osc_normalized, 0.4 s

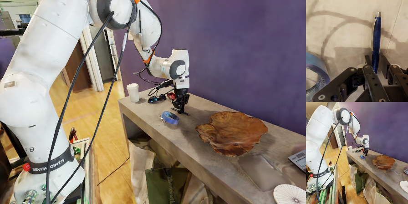R 586 266 13, -2 0 -100, 90 44 -2, 21. Camera 210 -505 498, 24 87 -44, 94 -31 -10

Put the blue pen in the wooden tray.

[-0.001, -0.002, 0.002, 0.003, -0.006, -0.002, 1.00]
